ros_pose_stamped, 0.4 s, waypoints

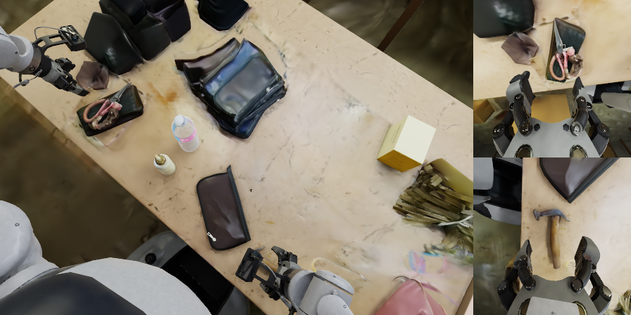R 241 -109 85, -9 33 -94, 97 25 0, 92. L 248 634 167, 26 -2 -97, -11 -99 -1, 77. Camera 240 11 891, 20 18 -96, 67 -74 0
right_pose: {position: {x: 0.2409, y: -0.1095, z: 0.0852}, orientation: {x: -0.605, y: -0.777, z: -0.106, w: 0.139}}
right_gripper: {position: 0.0917}
left_pose: {position: {x: 0.2481, y: 0.6339, z: 0.1667}, orientation: {x: 0.990, y: -0.055, z: 0.131, w: 0.005}}
left_gripper: {position: 0.0768}

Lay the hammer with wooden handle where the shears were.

right_pose: {position: {x: 0.2421, y: -0.1113, z: 0.0778}, orientation: {x: -0.607, y: -0.776, z: -0.106, w: 0.137}}
right_gripper: {position: 0.0615}
left_pose: {position: {x: 0.2477, y: 0.6342, z: 0.1673}, orientation: {x: 0.990, y: -0.054, z: 0.132, w: 0.005}}
left_gripper: {position: 0.0776}
